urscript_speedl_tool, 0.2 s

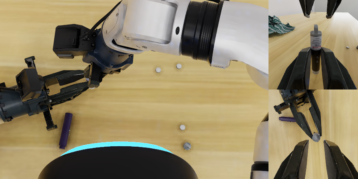R -53 723 258, -36 93 2, 8 1 100, 19. L -65 773 257, 95 -1 32, 32 -1 -95, 11. Camera 842, 1 95 30, 100 -1 0

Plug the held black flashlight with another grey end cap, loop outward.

speedl(in_tool([-0.003, 0.001, 0.001, 0.00, 0.00, 0.00]), a=5) # right
rq_move(196) # right
speedl(in_tool([0.004, -0.002, 0.003, 0.00, 0.03, 0.00]), a=5) # left
rq_move(255) # left
